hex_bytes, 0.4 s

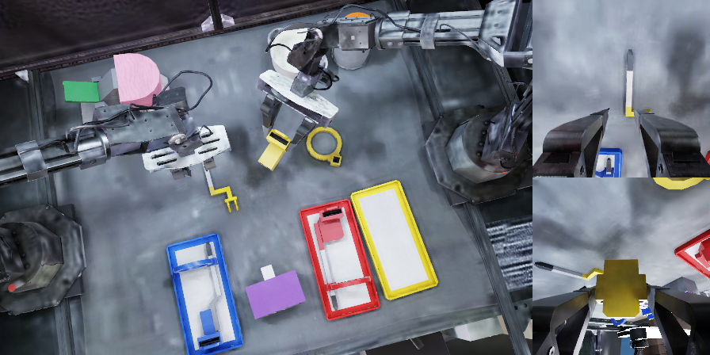R 22 781 273, -29 79 -53, 82 -8 -57, 44. L -140 811 222, 0 100 0, 96 0 28, 26. Camera 887, 0 97 24, 100 1 0

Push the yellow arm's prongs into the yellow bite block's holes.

8048057F580E7EF80DFFF80D83988180080080090C
